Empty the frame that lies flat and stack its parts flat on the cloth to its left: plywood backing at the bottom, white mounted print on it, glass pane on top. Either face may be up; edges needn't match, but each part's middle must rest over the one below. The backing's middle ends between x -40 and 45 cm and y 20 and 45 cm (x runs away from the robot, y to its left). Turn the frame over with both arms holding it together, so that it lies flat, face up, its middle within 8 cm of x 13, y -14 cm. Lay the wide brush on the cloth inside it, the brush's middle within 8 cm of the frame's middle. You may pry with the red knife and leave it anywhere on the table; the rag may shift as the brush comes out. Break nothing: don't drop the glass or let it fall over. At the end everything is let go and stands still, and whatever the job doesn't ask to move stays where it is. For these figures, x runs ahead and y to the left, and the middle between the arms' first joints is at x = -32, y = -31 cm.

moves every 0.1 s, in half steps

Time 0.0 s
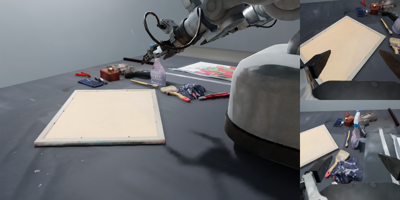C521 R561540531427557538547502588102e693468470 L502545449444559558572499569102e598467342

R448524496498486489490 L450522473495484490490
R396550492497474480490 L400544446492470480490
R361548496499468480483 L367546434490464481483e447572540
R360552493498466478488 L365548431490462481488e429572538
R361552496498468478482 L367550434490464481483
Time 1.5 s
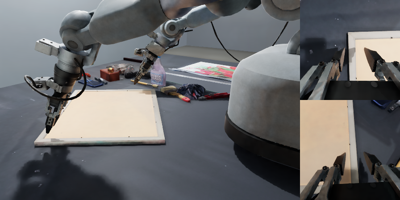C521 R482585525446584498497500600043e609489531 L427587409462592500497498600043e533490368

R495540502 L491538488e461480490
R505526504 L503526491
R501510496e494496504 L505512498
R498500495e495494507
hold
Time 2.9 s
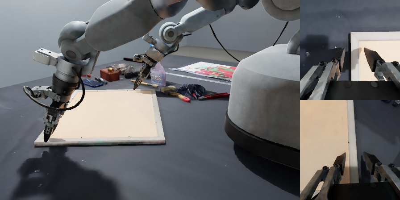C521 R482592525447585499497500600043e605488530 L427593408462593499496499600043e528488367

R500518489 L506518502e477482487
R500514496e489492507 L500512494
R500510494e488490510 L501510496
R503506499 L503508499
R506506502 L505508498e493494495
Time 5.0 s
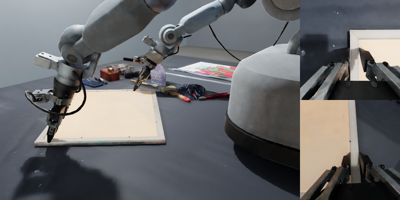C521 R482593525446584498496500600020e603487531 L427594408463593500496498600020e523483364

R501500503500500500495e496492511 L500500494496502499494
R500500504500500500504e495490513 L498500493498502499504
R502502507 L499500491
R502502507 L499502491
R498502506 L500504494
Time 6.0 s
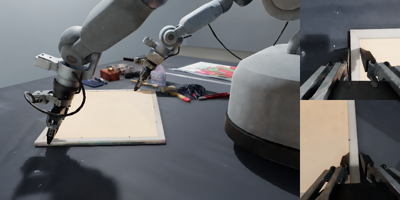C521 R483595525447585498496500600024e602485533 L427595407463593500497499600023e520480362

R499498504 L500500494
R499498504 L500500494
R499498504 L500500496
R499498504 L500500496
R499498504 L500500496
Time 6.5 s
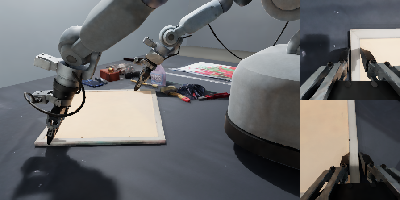C521 R483595525447585498496500600024e602485533 L427595407463593500497499600024e520480362

R499498504 L500500496
R499498504 L500500496
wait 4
R498500499502502501476 L500500500500498500476
R500500496502502501476 L500498504500498500476
R503500499500500500481 L497498501499500502481
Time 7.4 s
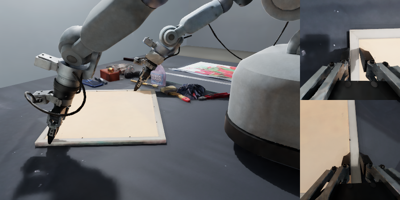C521 R483595525446584498497500600020e602485534 L428595407463593500497499600020e520480362

R502500501500500500481 L497496503499500502481
R502498501500500500481 L497488503499500502481e489486490
R500494500e495490513 L497478503e487480483
R499488502e496488516 L491460507500502504490
R496482505 L485446512502502507490
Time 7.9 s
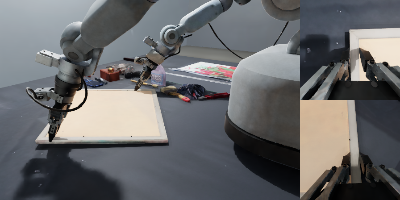C521 R483594524447585498497501600020e602484535 L429592406463593498497501600020e518477359

R493476506501502503490 L479430518503502510490
R491472507501504503490 L473418520503504510490
R492478505 L476436519504504508490
R492478505501504503490 L473438520504504508490e482470480
R493474508499506502490e500488517 L473430522502504507490e478464479
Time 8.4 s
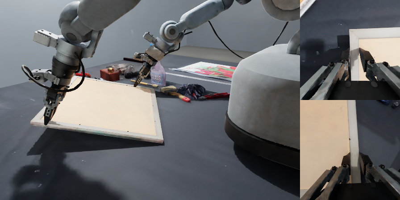C521 R482589524446584499499500600020e603483537 L426578408460592499499500600020e517472353

R489472507499508504490e498486518 L465420526501506509490
R485472512502506505490 L463420531503508510490
R486474510503506503490 L463420531503508510490
R486476508501506503490 L461426530503508510490
R483478506499508502490 L458426534503508510490e472466494
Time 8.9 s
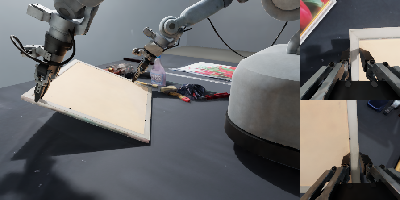C521 R480583526444583503505500600020e603481539 L421563413456590502506501600020e513465350

R483478506499510502490 L455424535503510510490e468462495
R484480503500510504490e489492507 L457430529503508510490
R483482500500510504490e487490506 L459432530504508508490
R482482504501510503490 L460430534504510508490
R482482504501508503490 L460432532505510510490e475464497
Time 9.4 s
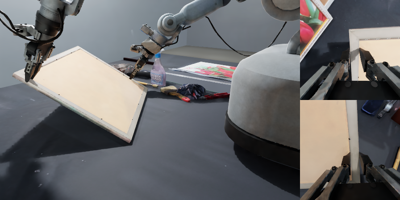C521 R477580527443582508514500599020e602481539 L413550418452588506514500599020e508459349

R479478499500510504490 L457428531505510510490e474458495
R482480498501512503490 L456426533503514510490
R484484498499510502490e485494501 L464438529503510510490
R482484496499510504490e483492500 L464436527505510510490
R481480495502512505490 L464428529505514510490e481460495
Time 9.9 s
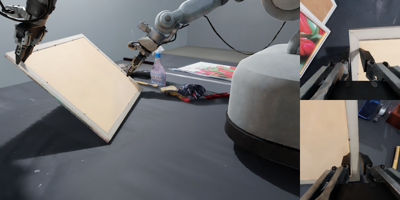C521 R474576528443581514523500597020e599481538 L407538423449585512523500597020e504452348

R478478490500514504490 L459418530504516512490e477448492
R478480484499516504490 L461418526504516512490
R482484485501516503490 L471426521505514510490
R483484483500514504490e480502486 L477430515507514511490
R485484482500512506490e487502489 L483432511508514514490
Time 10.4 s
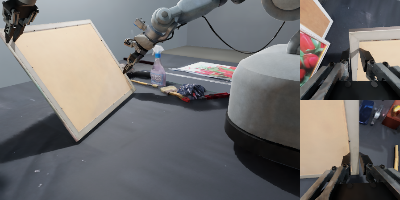C521 R471572525443579522536500593020e597483534 L402524426446581521536500593020e502441345

R485484482503510510490 L489436507507512515490e505442470
R491488478506510517490 L500442500509512522490e514426461
R496492475511510523490 L508446495513512528490
R505500474510508525490 L524460487513510528490
R510506472510506525490 L532468482513508528490
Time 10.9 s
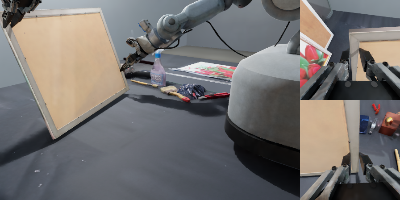C521 R469569522432565533544500590020e599487529 L404514423433566533543499590020e506424336

R513510477511506521490 L539476482512506526490
R514512480509504516490 L539484482510506521490
R511512487505502510490 L526488493508504514490
R509508493504500508490 L522488498507502511490
R507506494504500508490 L520488499507502509490
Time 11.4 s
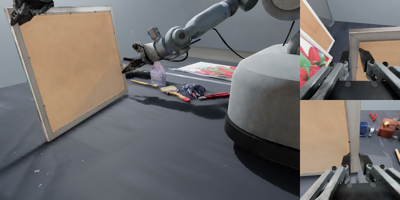C521 R471570519425553539546500589020e602491524 L412513418425555538546500589020e508412333

R507506492504500508490 L518490498505502508490
R507508494502500505490 L513492499504502508490
R504506495 L506492500
R502506494501500503490 L504496500503500503490
R502508494 L505498498505498504490
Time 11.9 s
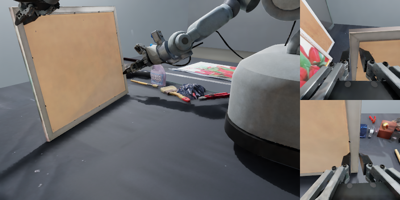C521 R472570518423549540546500589020e603491523 L415512417424550540547500588020e508410333

R505512493500500504490 L508502496505498504490
R505512493 L510504495503500503490
R505512491e492500497 L508504496
R503508492 L504504495
R500504494 L501504496
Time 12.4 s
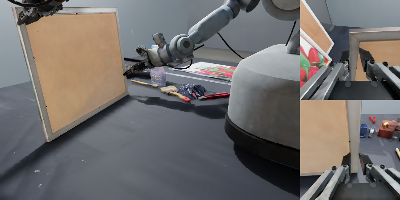C521 R473572518422548540545500589020e602491523 L417512417422548541547500588020e508410334

R501504496 L500504496
R501504496 L500504496
R501504496 L501504496
L501504498
L501504498
L501504498
L501504498
L501504498
L501504498
L501504498
L501504498
R502500501500500500514 L501504498
R501500503500500500507 L501504498
R508512501502500501505 L501504498
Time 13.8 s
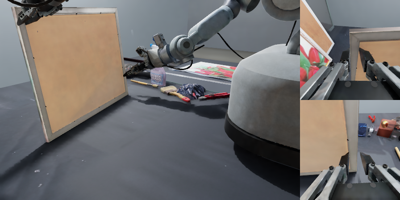C521 R473573518422548540546500589027e603492523 L417512416422548541547500588020e508409334

R508520495 L501504498
R534514483 L501504498
R555500471 L501504498
R534446466500476496500 L502504501
R502396460500454494500 L504504501
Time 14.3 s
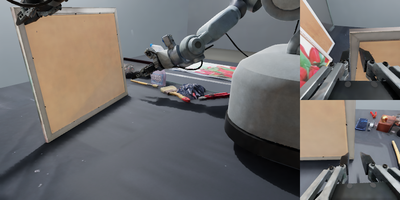C521 R483572514421551534538497593027e610490529 L416512416422548541546500589020e508409334

R478360479504446495506 L504504501
R472356471502444494506e530424605 L504504501
R472354473502444494508e524420592 L504504501
R473354480502446494505 L504502501
R474354484504446495507 L502502501
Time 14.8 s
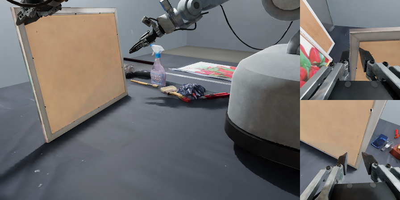C521 R479542509420559495490494599036e616469554 L416512416422548541546500589020e508409334

R476356485505446493505 L504502501
R478360485505446493506 L504502501
R479362488505446493500 L504502501
R481366493507446492506 L504502501
R480368497509446493505 L504502501
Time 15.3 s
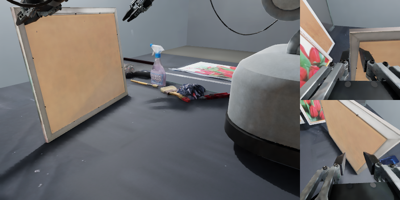C521 R476510505437567461444496583044e606444566 L416512416422548541546500589020e508409334

R474380497507446492506 L504502501
R467390496507448492500 L504502501
R437436503507454492500 L502502501
R412478506507456492500 L504502501
R412518513507466492500 L504502501
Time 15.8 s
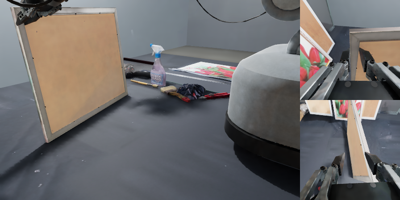C521 R464493501465572440413499550049e581426561 L416512416422548541546500589020e508409334

R416530525507478494500 L502502501
R452524521506490496500 L502502501
R483510513 L504502501
R504502508 L504502501
R505500498 L502502501
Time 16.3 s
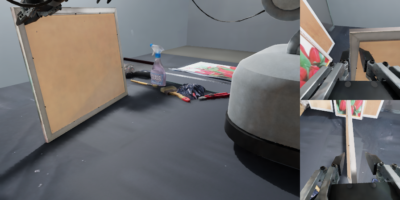C521 R455497504470574440410500544049e567426550 L416512416422548541546500589020e508409334

R505500498 L502502501
R505500498 L503502503
R503500497 L503502503
R503500497 L502502501
hold
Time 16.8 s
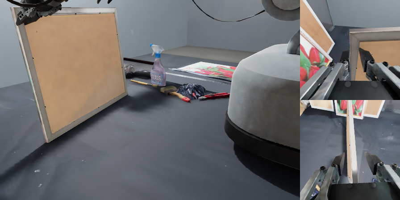C521 R455497504471574440410500543049e566426550 L416512416422548541546500589020e508409334

hold
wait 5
R491512488500500500495
R485526477499500502495
R488534470500500500485
R493534474500500500487
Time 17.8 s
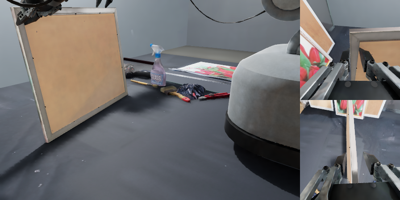C521 R454501500470574440410499543038e565428548 L416512416422548541546500589020e508409334

R494524483500500500475
R497518486498500499481
R497510490498500499472
R498506495500500500480
R495502496500500500486 L503502503
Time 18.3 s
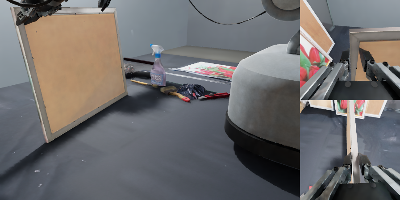C521 R453504499471574439410500543015e564430546 L416512416422548541546500589020e508409334

R497502497500500500486 L503502503
R497502497500500500486 L504502501
R497502497
R497502497
R497502497
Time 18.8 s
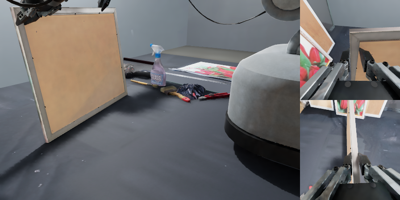C521 R453504499471574439410500543015e563430546 L416512416422548541546500589020e508409334

R497502497
R499502497 L503502503
R499502497 L503502503
R499502497 L503502503
R499502497
R499502497
R499502497
L501502503500500500514
R500500500 L501502503500500500507
L524504494500500500506
L536488488500502504500
L546450513485520499518
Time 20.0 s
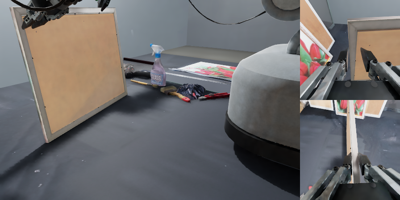C521 R453504499471574440410499543015e563430546 L423514414424551541549502587030e509405334

R503500499 L542406543474538495518
R508500496 L526362567473544499530
R510500495499500497490 L528366570471544498521
R513500494 L527386576471544502527
R513500494498500495490 L519404575471544509517
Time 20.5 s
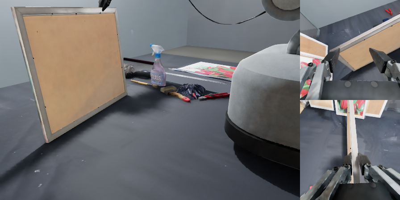C521 R454504498471574439410500543015e564430547 L433491427445568549578520560070e516380337

R515500493 L518442579469544514519e491468524
R515500493498500495490 L512466577469542521511e473488528
R515500493 L514502578472540524510
R513500494 L511516581474538529506
R510500495497500497490 L514530578473536528508
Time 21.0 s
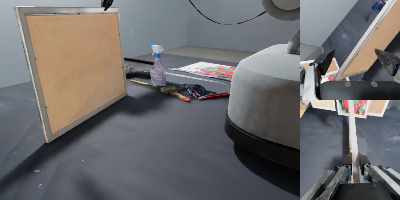C521 R457503497473574439410502543015e565429548 L436490443448572546585549519088e507380344

R508500496 L515528580473538526505
R505500498 L513528579473538526507
L510530576473538528505
L510532578473538528507
L510538576473538528505
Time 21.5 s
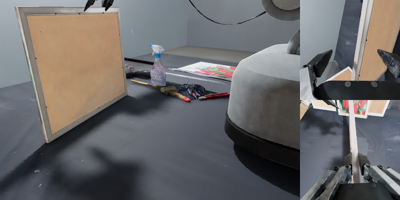C521 R457503497473574438410503543014e566430549 L439499460445570545569568478097e492381363

Re503512499 L496542556484524515500
Re503512499 L483548534494508504500
L479524518
L493502514
L497488514
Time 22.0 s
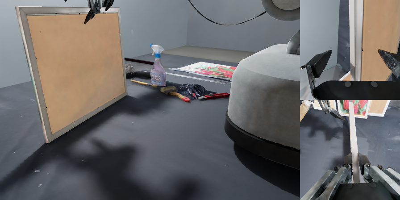C521 R457503496474574438410504543014e566431549 L437507465445571544565569469099e485383375

L497488514
L497488514
L497488514
L497490509
L498494506
L499496504
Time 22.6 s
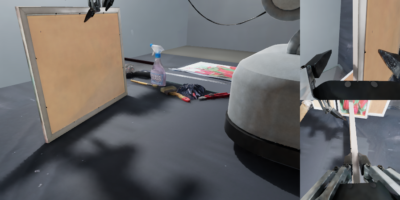C521 R457503496474574438410504543014e566431549 L437506466445570545565570469099e486382375

hold
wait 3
R513500494 L503500497
R523500489501500503490 L508500495
R531500484504500506490 L516504491
R534500483504498508490 L522506487
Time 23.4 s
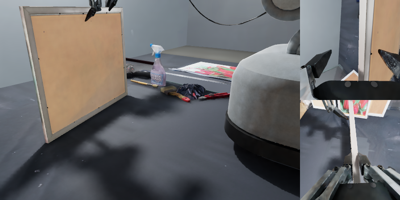C521 R462503494471574439410501544014e571431553 L438505466445570545564570469099e486382375

R535500481505498508490 L530506483
R534502483505500508490 L532504482e505490498
R534502483505500510490 L539506480e504488500
R531502484503498510490 L544508480
R524502487502498505490 L547510477
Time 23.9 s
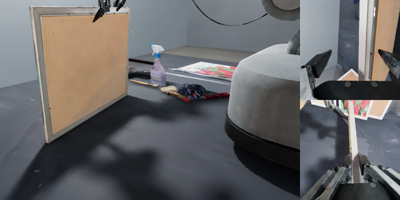C521 R469503491466574442410492543014e580432559 L446506462444570545564571469099e487381373

R518504492503500503490 L547512477
R506502496e508510503 L542512479e501496503
R497502501499500497490e497510497 L539510482e500492511
R482500508496500494490 L528508487
R469500514495500492490 L521506490
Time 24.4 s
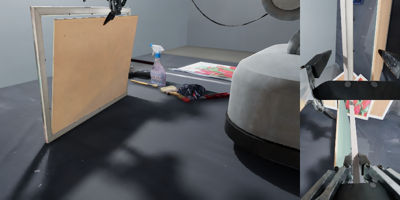C521 R469503491467574441410494543014e580433559 L455508458445570545564570469099e487380373

R461500520495500490490 L508504495
R458500521496500488490 L503506497e497490520
R463500520497502490490 L499510497e494492528
R468500518496502492490 L494516498
R479500511 L498524495497500497491
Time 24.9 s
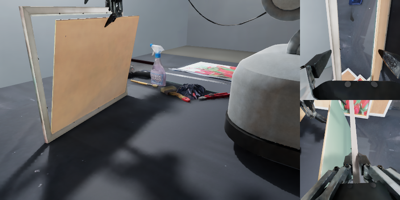C521 R461503495473574438410503543014e570432552 L455510458445571545565570469098e486379377

R488500509 L501526496496500492491
R494500504 L507524494493500485476
R497500503 L507518492490498479480
R497500503 L505510493489498477469
R497500503 L505510493486500474478e512466519
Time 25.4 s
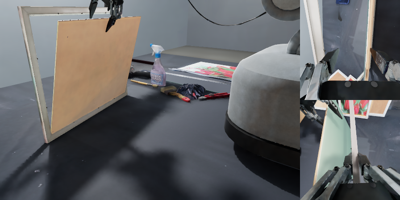C521 R460503495474574438410504543014e568432551 L459516456460583538577553464064e487376379

L502508494486500474469e511470523
L500506494486500474479
L494500498492500486487
L494498500495500490481
L507504494492498482484
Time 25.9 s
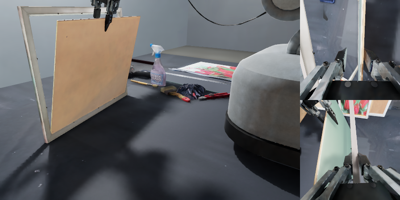C521 R460503495473574438410504543014e568432550 L462518454478593530585534459031e488372384

L501502496492498486489
L496500500495500490486
L505504498494500487487
L503502497496500492479
L501500498498500499485
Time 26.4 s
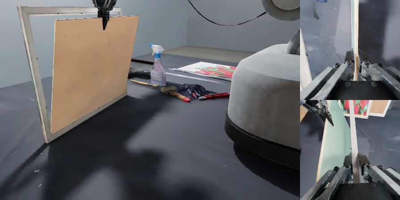C521 R459503495473574438410504543014e568432550 L463519454487596526588523458007e488370387

L501500496500500500494
L501500498500500500495
L501500498500500500494
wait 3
L498496499
L498492499
L503486497
L508482496
